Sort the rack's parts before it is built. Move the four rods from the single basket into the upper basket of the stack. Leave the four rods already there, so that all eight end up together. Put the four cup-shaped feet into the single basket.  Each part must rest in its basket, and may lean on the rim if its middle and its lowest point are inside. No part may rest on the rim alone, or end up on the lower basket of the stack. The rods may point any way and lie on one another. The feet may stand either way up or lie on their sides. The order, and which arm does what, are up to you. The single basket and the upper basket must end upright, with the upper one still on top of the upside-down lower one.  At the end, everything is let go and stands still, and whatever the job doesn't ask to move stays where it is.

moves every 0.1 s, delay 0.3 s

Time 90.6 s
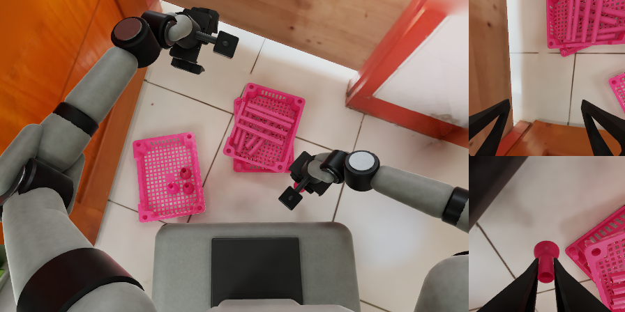C573 R545712293494599492427501568018e609613251 L488663364534591526467537413089e434608268

R458501495499500502490
R458501494499500503490
R458501496e481525506
R461503496500501501490e479526505
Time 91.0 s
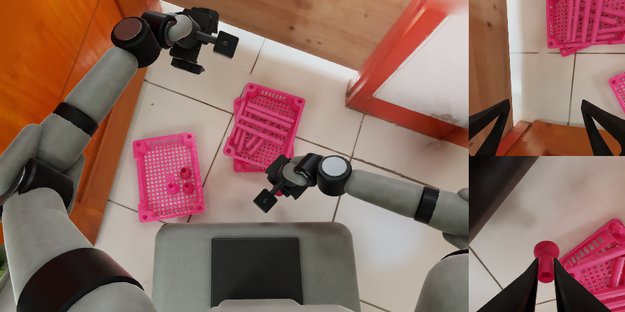C573 R533712291493599490428502569018e605619253 L488663364534591526467537413089e434608268

R459503497499502502490
R459501500
R459501500500501502490
R459502498499501502490
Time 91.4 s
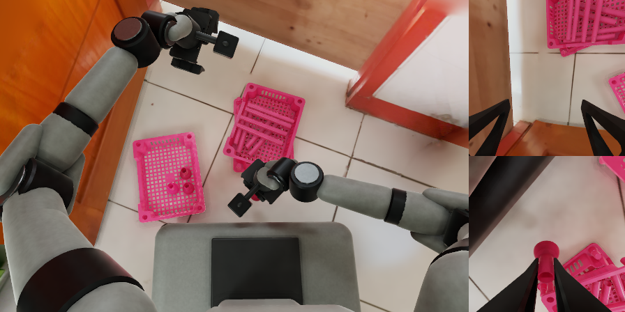C573 R517712288490599488429501570018e597627256 L488663364534591526467537413089e434608268

R459502497
R459502499500501502490
R458501499500501502490
R459502499499501502490
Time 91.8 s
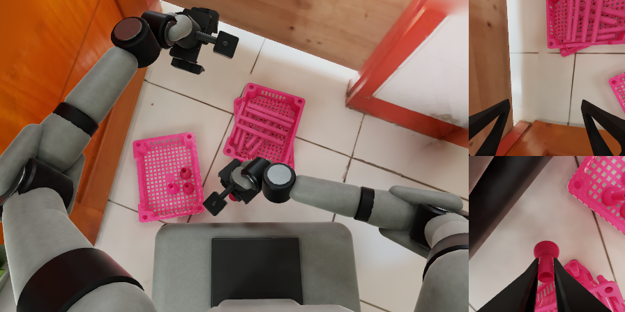C573 R501713288489599487431502572018e586635259 L488663364534591526467537413089e434608268

R458501499
R458501500500501502490
R458501500500502502490
R459505499
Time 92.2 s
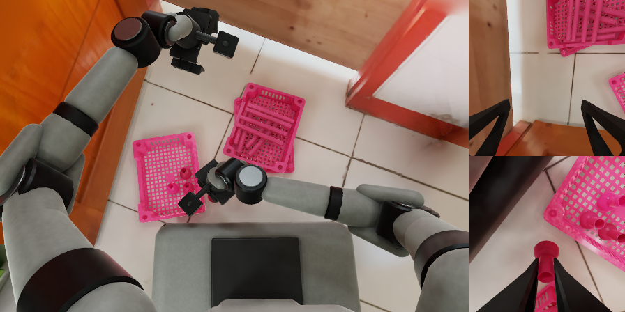C573 R488714287487598486432501573018e575640261 L488663364534591526467537413089e434608268

R460508499499501502490
R474505499
R480510500
R483515504
